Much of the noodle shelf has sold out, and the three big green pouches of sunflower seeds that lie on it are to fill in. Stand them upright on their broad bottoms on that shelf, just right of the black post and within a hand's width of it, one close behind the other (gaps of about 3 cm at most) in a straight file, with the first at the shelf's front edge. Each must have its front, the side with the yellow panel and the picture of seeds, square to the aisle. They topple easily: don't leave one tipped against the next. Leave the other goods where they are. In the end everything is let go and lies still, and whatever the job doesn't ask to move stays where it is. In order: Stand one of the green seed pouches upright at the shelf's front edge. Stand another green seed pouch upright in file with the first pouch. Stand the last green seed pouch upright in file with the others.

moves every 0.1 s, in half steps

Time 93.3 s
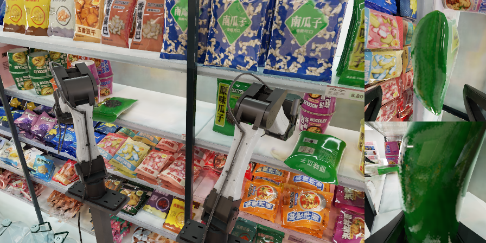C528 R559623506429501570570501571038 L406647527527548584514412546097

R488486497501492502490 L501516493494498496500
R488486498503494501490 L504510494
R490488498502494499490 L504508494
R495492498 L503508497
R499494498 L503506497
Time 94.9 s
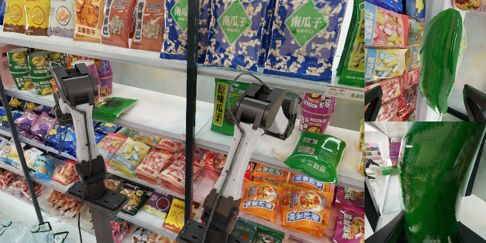C528 R557622505426500568568501574039 L406649526527550583511413548097

R500496500500500500526 L510486533515500495500
R499496498500500500523 L515490544521502493500
L519496548523502492500
R498510496 L522496550525502491500
R499516498495500504500 L520488552527502493500
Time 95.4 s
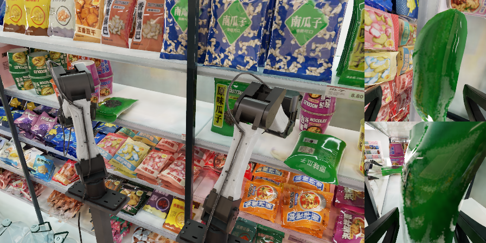C528 R557619506426500568568498574063 L408651533528541587506409541097

R520514487495504504500 L517484549529502496500
R539512479495508504500 L515482544527500497500
R550514474493510505500 L512482538525500498500
R539512479495508504500 L509480526519500498500
R527510482495504504500 L507486521515500500500
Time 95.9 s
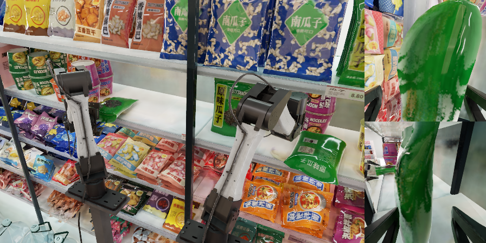C528 R565619503431500572572497569063 L410651540529530591503405530097

R519510483495502504500 L505488517513500501500
R519510483495502504500 L507498517512500502500
R519510483495502504500 L509502516507500501500
R519510483495502504500 L508500514507500501500
R515510485495502504500 L507498512507500501500
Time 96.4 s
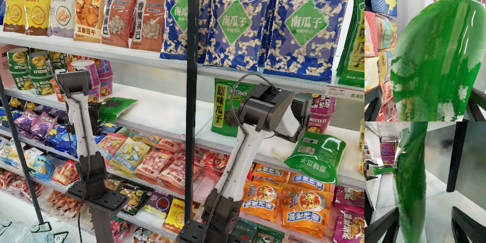C528 R569619501433500574574497567063 L411651542529525592503403526097

R513508485495502504500 L506500513507500501500
R513508485495502504500 L506500513507500501500
R510508487495500504500 L505500511
R504508489495500504500 L505496511
R500508491495498504500 L504494509
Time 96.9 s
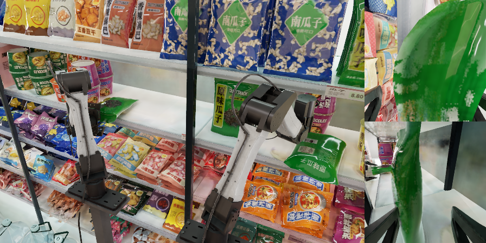C528 R571619500434500575575498566063 L411652542529524593502403524097

R499508492495498504500 L505494507
R497508493495498504500 L505496507
R499506494 L505496507
R499506494 L504498505
R498504496 L502500504
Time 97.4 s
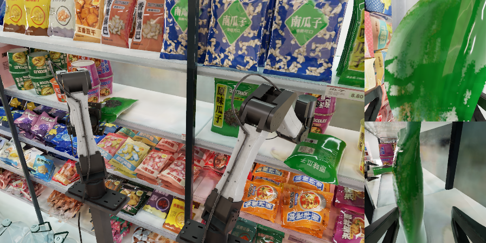C528 R571620499434500575575500566063 L412651543530522593503403523097

R499504498 L499500503
hold
hold
hold
hold
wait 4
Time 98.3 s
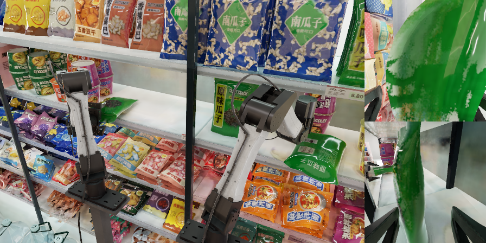C528 R571620499434500575575501566063 L411652543529523593503403523097

L499498503500500500460
L499498503500500500460
L500500500500500500460
L502512495494500496460
L503516492492500497460
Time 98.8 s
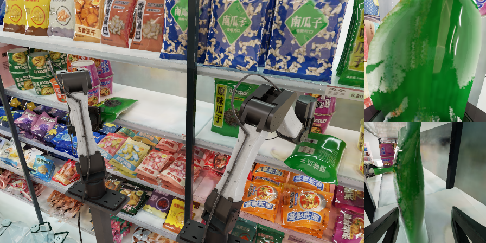C528 R571620499434500575575501566063 L411649544529520594505402519049

L501516493492500497460
L501516493492500497460
L501514493492500497460
L502494495492498497490
L503474497492498497490
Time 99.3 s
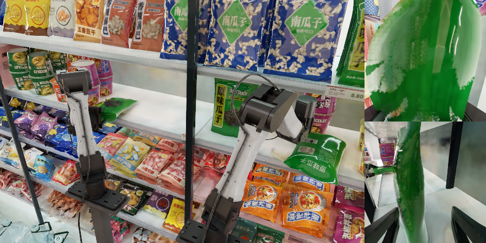C528 R571620499434500575575501566063 L411649544529521593505402520049

L504438498494498496490
L504406505
L501416508
L500434511504502500460
L498452512510502502460
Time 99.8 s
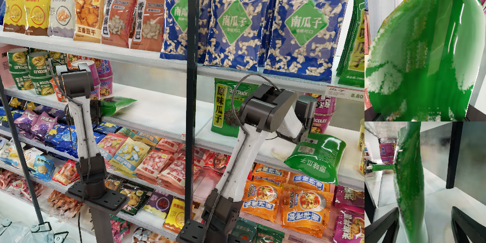C528 R571620499434500575575501566063 L412643543529527592502404528046

L498454512512502503460
L500456509512502503460
L500454509512502503490
L500456509512502503490
L500460509513502505490
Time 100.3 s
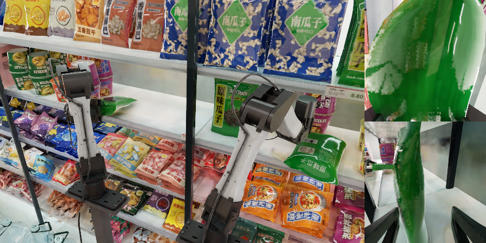C528 R571620499434500575575501566063 L412642543529528592501404529046

L500464509515502504490
L500466509513502505490
L499468507513502505490
L499470507513502505490
L501472506513502505490
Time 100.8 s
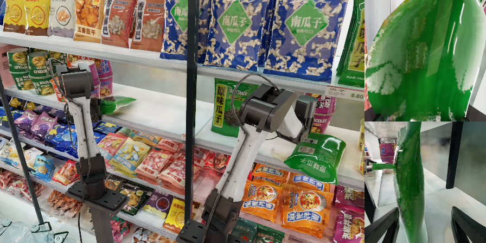C528 R571620499434500575575501566063 L412641544529527592500404529045

L499472507511502506490
L501474506511502506490
L500476504511502506490
L500480504509502505490
L499486503506500504490
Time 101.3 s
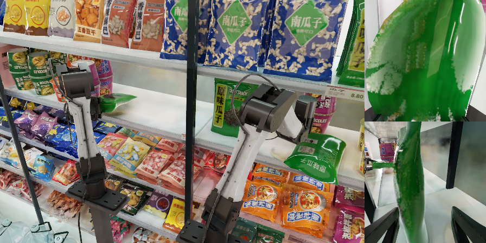C528 R571620499434500575575501566063 L412638544529524593502403524045

L499494503
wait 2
L500504500
L498504501
L497504499
L497504499
L497504499
L497504499
L497504499
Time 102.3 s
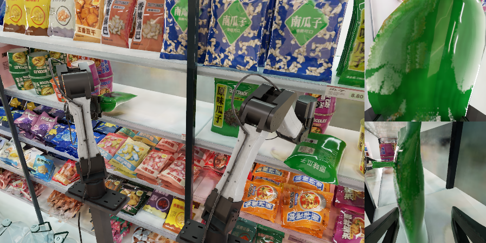C528 R571620499434500575575501566063 L412637545529523593503403523045

L497504499
hold
L499504498
R491498489499506503528 L524498481496510502490
R482496478496510506528 L548494464493520505490
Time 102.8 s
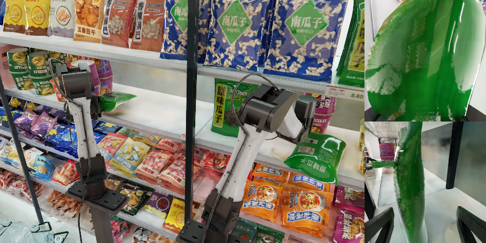C528 R571620498434500575575501566083 L412636544529523593504403523045

R473496468495512509515 L567490445491530508490
R475490467495514509500 L583496429487538510490
R482488473497514508500 L581514426482538508490
R484490472496516511500 L578530418475538507490
R485494470496516511500 L575536413472540506490
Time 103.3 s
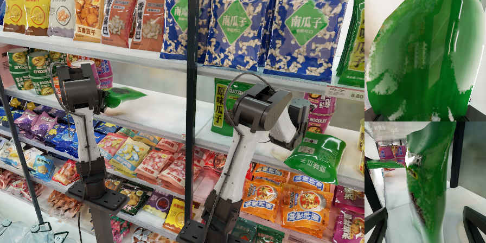C528 R565619492438499579578506562090 L423627535542526587519404520045

R486494473496516511500 L569540418471536504490
R487490471498516510500 L569534413472538506490
R485490471497516512500 L570526411474540505490
R488494472497516512500 L564520417476536504490
R486492473497516512500 L565508415477538503490
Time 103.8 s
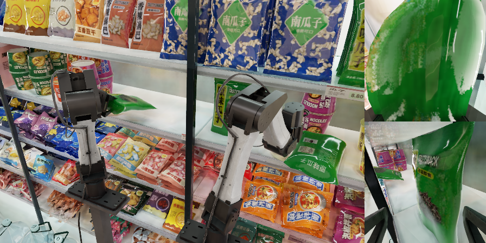C528 R561618487444498583582512556090 L432627522552538576533409524045

R485490471497516512500 L568502410479540502490
R486492473498514512500 L564504411478538499490
R487488475498514512500 L565504404477538497490
R489488474499516513500 L567504399475540498490
R489488474497516514500 L567504399474538496490
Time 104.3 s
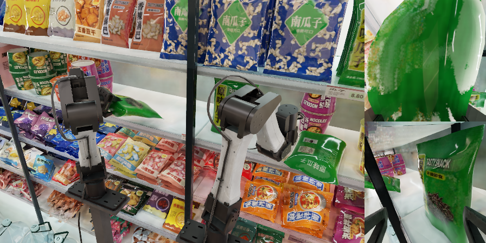C528 R557615481449495586584517551090 L439624509559548565547414521045

R488482477500514515500 L569502392474540496490
R491478480500514515500 L567504388472540495490
R491480480498514516500 L566504382470540496490
R489478481499514518500 L565506378469540494490
R489476481501512517500 L563508374467540495490
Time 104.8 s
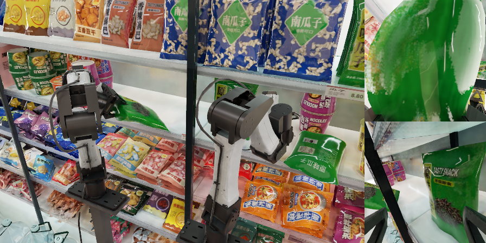C528 R554610478453492588586520547090 L447621496565555552558420513045

R493480483499512518500 L560510376465536495490
R493480483500512520500 L559510374465538495490
R492476482500512520500 L556508373463538494490
R493476483500512520500 L551508377462536493490
R493474483500512520500 L556504378462538488490
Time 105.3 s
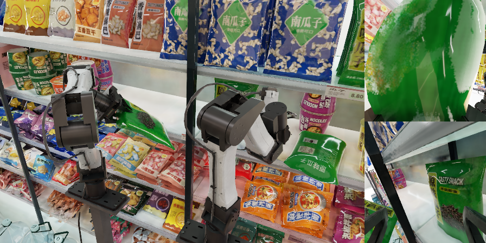C528 R551603474459487590587525543090 L454621478569564533568427501045

R493476483501512522500 L561502375463542485490
R494486487499510522500 L554498389464536483490
R493486488500510524500 L560488402466536478490
R492482486500510526500 L567480412471538473490
R489474481503510527500 L576468423479540466490
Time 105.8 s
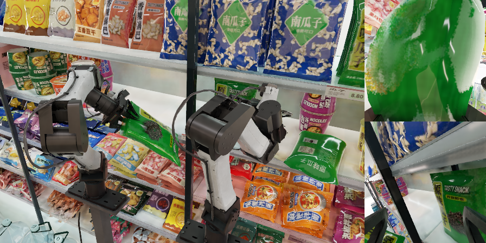C528 R548596470464481591586531541090 L463620464574566514567428482045

R490470478504510529500 L576458434483538457490
R493472479502510530500 L572450449487530451490
R496474480503510531500 L569448459490528448490
R498476481503510531500 L564446461492526447490
R499482483501510532500 L558446464492526447490
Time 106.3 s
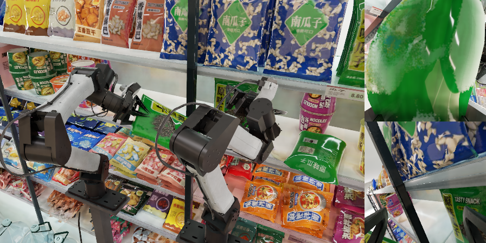C528 R545588465469472591585536540090 L473613460585552508550424459045

R502484484501510532500 L549444472495524448490
R501484482501508532500 L542442477497522449490
R504486483502508534500 L534440483503520451490
R504488485502508534500 L528438488505520452490
R504490485502508534500 L518436496509520457490
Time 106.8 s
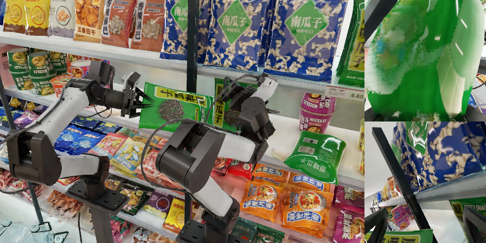C528 R542579459476463590581543540090 L479600458597523509524424439045

R506490484504508533500 L512434502513518459490
R508490483504506533500 L503434507516514462490
R509492485504506533500 L497436512519508468490
R505492487502504534500 L496436515519504472490
R502494488503502531500 L495434519517500475490
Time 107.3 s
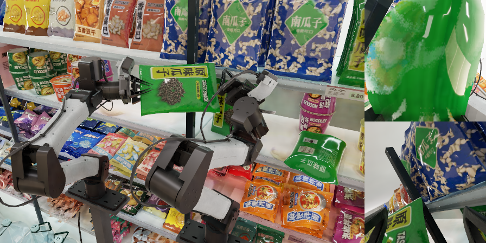C528 R539572454482454587576550542090 L479584459600499508506437422045

R499496492503500531500 L500432524516494471490
R498500496501498532500 L501428532514490468490
R475506509500486530500 L508424544508486459490
R458510518499478529500 L516418561503482453490
R446512521498474525500 L529424581493482449490
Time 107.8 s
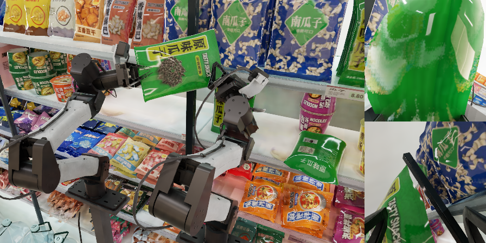C528 R529567451477447581565554554090 L481569456598478501491457410045

R450514522495476524500 L537430600483480446490
R467516519494484520500 L534444603477478453490
R465516515495484519500 L520464592477474467490
R464514511495484518500 L502476571479474476490
R463514510496484515500 L495484554482478484490
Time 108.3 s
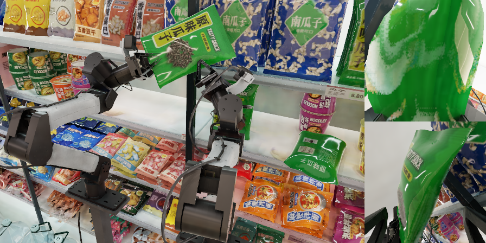C528 R518566452467444576549558565090 L487562464592461504486456411045

R481516511495492513500 L496490545484484489490
R487518510494494511500 L499496544483486492490
R489518509494494511500 L502500545482486493490
R484520509491494510500 L501502543482488495490
R487520510493494509500 L501502537485490496490
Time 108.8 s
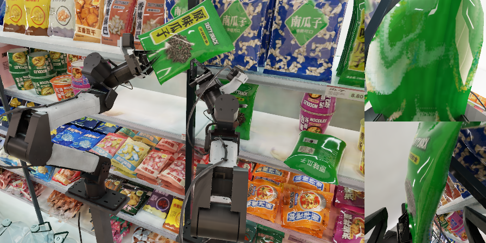C528 R512565451463442573541560569090 L486560466590458509488456411045

R489520509492496508500 L501504528488494497490
R491520510492496508500 L501502517491496500490
R490520511492496508500 L501502506
R490520511492496508500 L498498496
R494520511492498506500 L499496492
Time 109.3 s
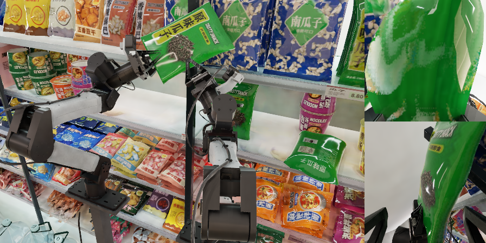C528 R509565451461441571536561571090 L487562471590459515490448415045

R501522513491500504500 L498494490
R504522514493502503500 L497494488506502499490
R504522514493502503500 L498494490
R504522514493502503500 L499496492
R504522514493502503500 L502498495
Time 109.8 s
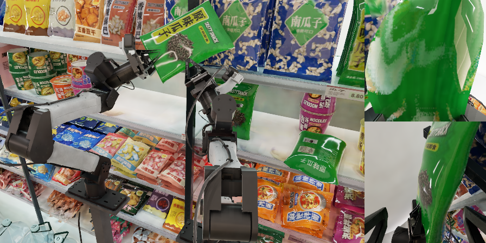C528 R509565451462441571536561570090 L487561470590458514490449414045

R503520512493502503500 L502500495
R502514510 L500500496
R501508506
R502504504
R501504502
